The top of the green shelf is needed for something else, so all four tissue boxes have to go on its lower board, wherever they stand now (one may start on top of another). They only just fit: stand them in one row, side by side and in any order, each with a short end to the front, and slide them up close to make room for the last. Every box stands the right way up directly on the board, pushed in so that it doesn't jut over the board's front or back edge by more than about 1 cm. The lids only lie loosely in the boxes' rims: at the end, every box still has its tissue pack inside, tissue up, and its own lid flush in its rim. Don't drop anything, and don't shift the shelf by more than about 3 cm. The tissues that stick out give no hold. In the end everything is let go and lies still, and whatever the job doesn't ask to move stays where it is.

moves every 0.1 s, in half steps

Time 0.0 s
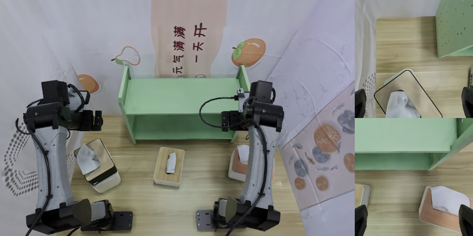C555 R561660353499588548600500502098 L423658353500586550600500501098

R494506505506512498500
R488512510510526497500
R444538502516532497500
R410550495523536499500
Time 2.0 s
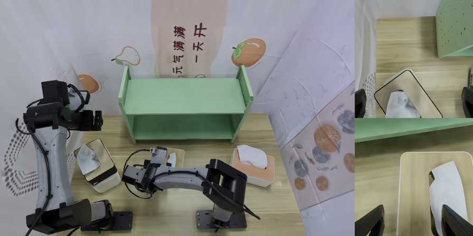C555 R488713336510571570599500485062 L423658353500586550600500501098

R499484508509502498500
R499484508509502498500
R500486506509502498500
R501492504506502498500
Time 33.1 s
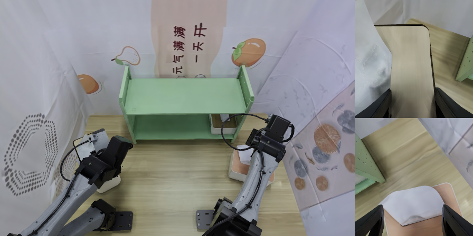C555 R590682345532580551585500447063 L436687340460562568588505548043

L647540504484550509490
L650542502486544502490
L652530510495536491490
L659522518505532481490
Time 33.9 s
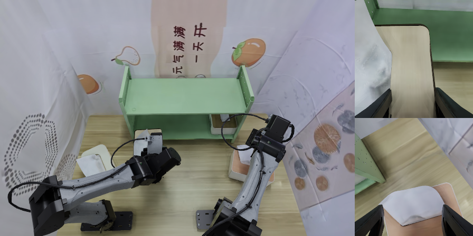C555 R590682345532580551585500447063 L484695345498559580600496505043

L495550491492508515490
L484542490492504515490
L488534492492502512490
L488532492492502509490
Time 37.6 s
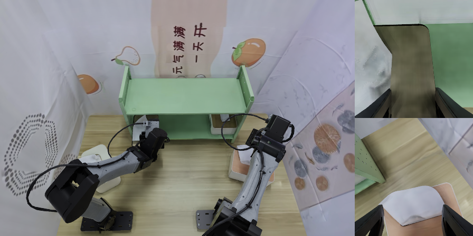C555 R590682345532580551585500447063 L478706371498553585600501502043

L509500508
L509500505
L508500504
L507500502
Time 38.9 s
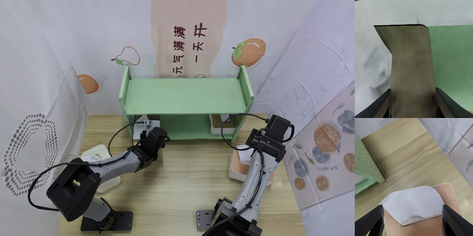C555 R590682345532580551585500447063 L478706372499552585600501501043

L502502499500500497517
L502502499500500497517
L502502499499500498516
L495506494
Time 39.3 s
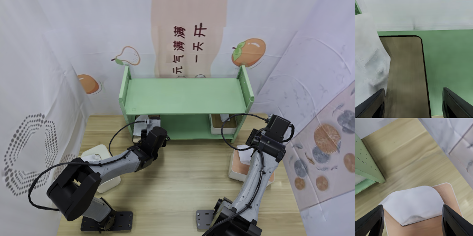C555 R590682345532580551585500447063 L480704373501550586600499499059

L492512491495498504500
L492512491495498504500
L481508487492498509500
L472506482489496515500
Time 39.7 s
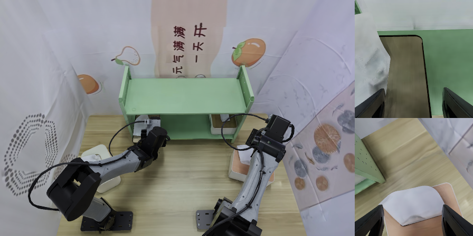C555 R590682345532580551585500447063 L480705372501551586600499500059

L470486452484496516500
L470464424482494515500
L448468395475494511500
L429476382471492506500
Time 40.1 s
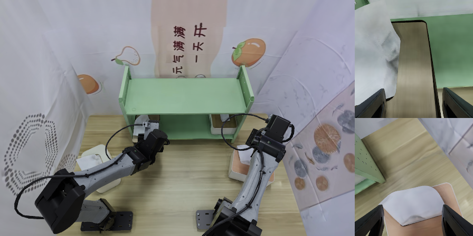C555 R590682345532580551585500447063 L476700362498559580600504499059

L417486389477486498500
L424498397484482493500
L474534422501490489500
L525560445516500484500
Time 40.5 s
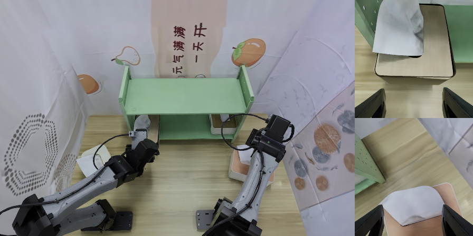C555 R590682345532580551585500447063 L469700347499564577600498503059

L534582497516506491500
L529572547516508494500
L511526585513504497500
L506490591510510499500
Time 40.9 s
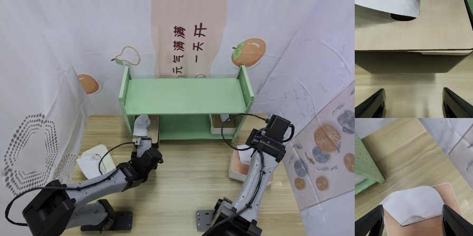C555 R590682345532580551585500447063 L470715350498565576600501502059

L505470587512510498500
L510464583510510497500
L512470586512510498500
L512470592513508497500
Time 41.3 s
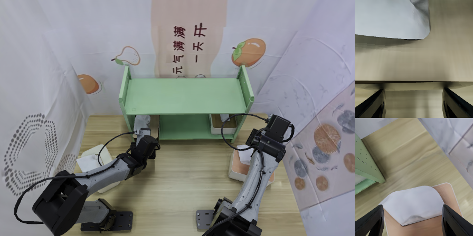C555 R590682345532580551585500447063 L468715361498566575600501501059

L504470586513502497500
L498470575513498497500
L500470552513498497500
L502470537513500497500
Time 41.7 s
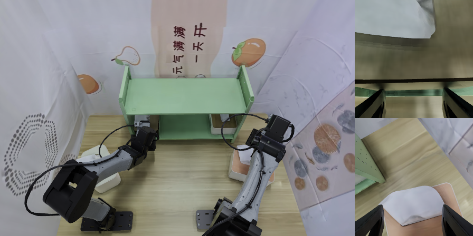C555 R590682345532580551585500447063 L467716370497567575600501503059

L505470525513502497500
L505472522512502498500
L505472522513502500500
L507472520513502500500
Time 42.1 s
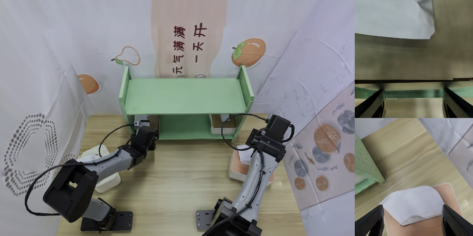C555 R590682345532580551585500447063 L467715370498566575600501502059

L507472520512502498500
L503478516509500498500
L501484510507500499500
L500492503
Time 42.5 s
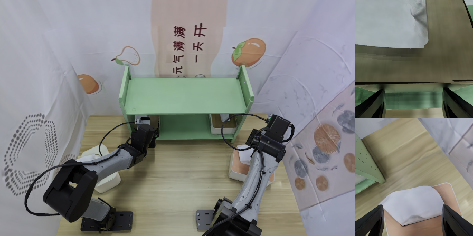C555 R590682345532580551585500447063 L468712373499563578600500501059

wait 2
L497502497
L497502497
L497502497
L497502497
L497502497
hold
L497502497
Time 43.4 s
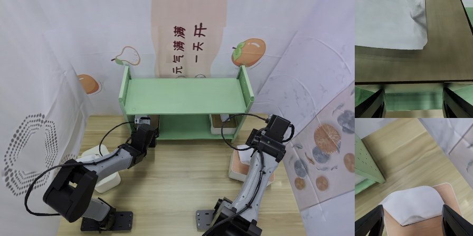C555 R590682345532580551585500447063 L468712373499562578600500501059

L497502497
hold
hold
R504498499502502499500 L491508468494496502500
R509496498 L484514438490492506500
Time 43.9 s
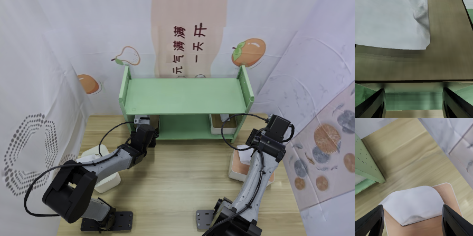C555 R590682345532580551585500447063 L467711372498561579600501503059

R516506479502544496500 L461516382466516531500
R521518459502584496500 L443524339443544556500
R512530446506608492500 L420516333430566569500
R506540432509620489500 L411520335421580574500
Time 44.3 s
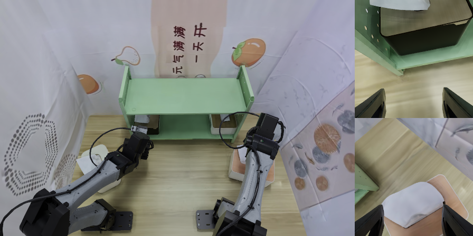C555 R589685342547579540566499425063 L460706354497571571597520485059

R501548429507614489500 L412516352422580568500
R499548430505606488500 L421498365427578556500
R497552434504596486500 L431486375435574544500
R492556434503588485500 L434482378437570537500
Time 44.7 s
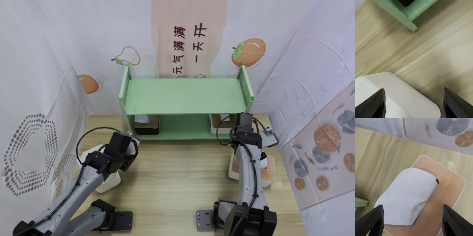C555 R585692337561577517526501404063 L446702340493585552579537451059

R490550432505588481500 L437484372436572533500
R492546431508590478500 L438484370433574532500
R492546431508588475500 L439480368432572528500
R491544430505584472500 L439476371434570524500
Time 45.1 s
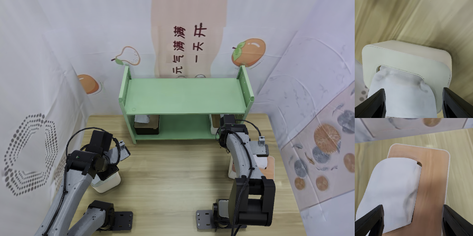C555 R581701333567574494486505401063 L433696327486593534556535425059

R493534445494552477500 L455478415455540512500
R496524461482522484500 L474482457474512501500
R504508468480506488500 L499492477486504493500
R507498468481500490500 L508498485489502491500
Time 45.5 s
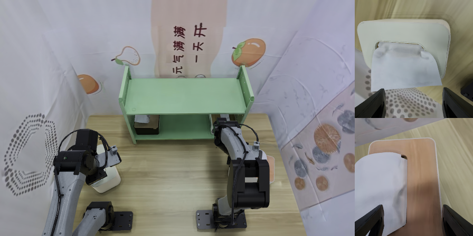C555 R579707331567572484471506404063 L426692321482594527548533419059

R508494469481498490500 L514504483487502490500
R508494469481498490500 L516504484488502489500
R508494469481498490500 L516502484488502489500
R508494469481498490500 L516504484488502489500
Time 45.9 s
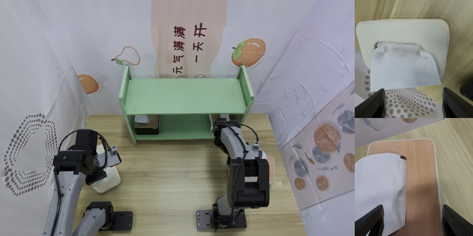C555 R579706331568571483471505404063 L427693321483595526548531418059

R507494471482498491500 L514502486489502491500
R506494476488498495500 L509502489492500494500
R504494486492498496500 L506500492
R502496493 L502500496
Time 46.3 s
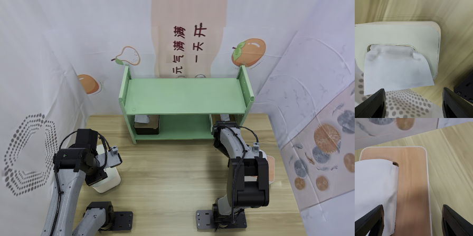C555 R580706327571568479472499404063 L428693320486596523548527416059

hold
hold
hold
hold
R509524508504498502500
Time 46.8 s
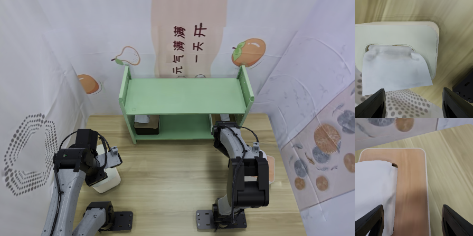C555 R580706327571567478472498404063 L428693319486597522548526416059

R519546513508498504500
R519564510510500502500
R516568513511502501500
R507556515508500501500
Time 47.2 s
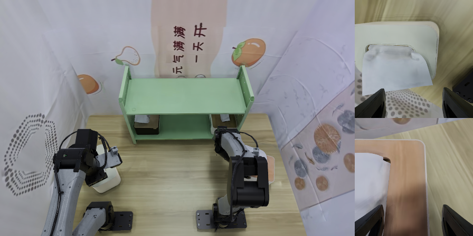C555 R581714325571567478473497404063 L428693319486597522548526416059

R503546513506500500500
R503530513
R498528510504502505500
R498518510505502506500
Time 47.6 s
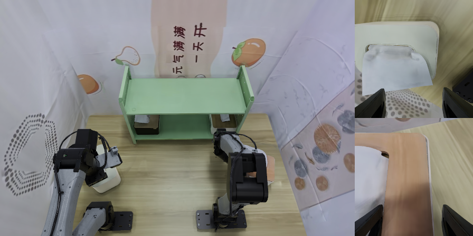C555 R582717326572566479474498404063 L428693319486597522548526416059

R498512510505502506500
R498512510504502505500
R498512507504502505500
R497510505504502505500
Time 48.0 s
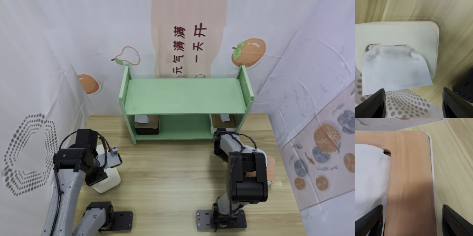C555 R582718326572567480474499403063 L428693319486597522548526416059

R498508504
R497506503
R497506503
R497504503
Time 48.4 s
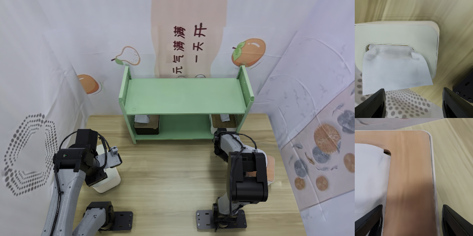C555 R582718327571567480473500404063 L428693319486597522548526416059

R498504501
R497504500
hold
hold
hold
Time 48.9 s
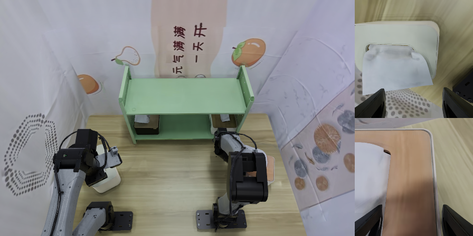C555 R582718327571568480473500404063 L428693319486597522548526416059

R499502498498500501483
R499502498498500501483
R499500496496500501491
hold
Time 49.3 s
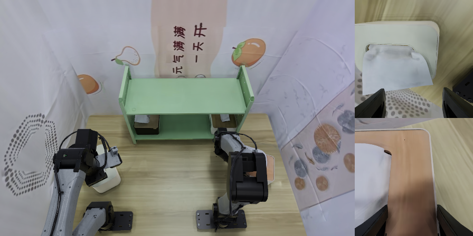C555 R582719327571568480473501404049 L428693319486597522548526416059

hold
hold
R499502498498500501460
R499502498498500501460
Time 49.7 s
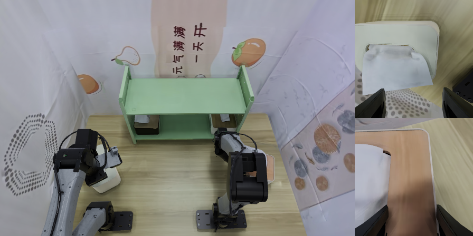C555 R582718327571568480472501404048 L428693319486597522548526416059

R499502498497500503460
R499502498498500501460
R499500498498500501460
R499480498
R499458498
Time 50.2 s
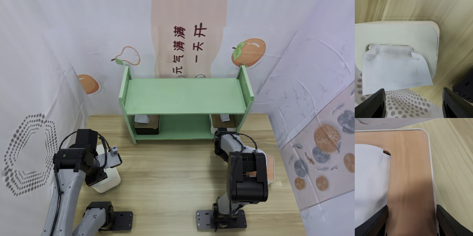C555 R582718327570568480472501404048 L428693319486597522548526416059

R499442498
R502428496
R508434494500500494490
R512442495504500489490
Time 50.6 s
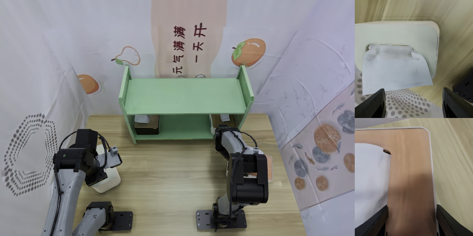C555 R580716327565573477473495404048 L428693319486597522548526416059

R517448499506498485490
R520450502506500482490
R520450502509500482490
R518450503509500482490
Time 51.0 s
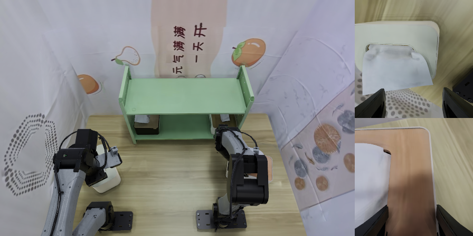C555 R579715326564573476473493404048 L428693319486597522548526416059

R519454505509500482490
R521462509509500482490
R521474509506500482490
R519482507504498483490
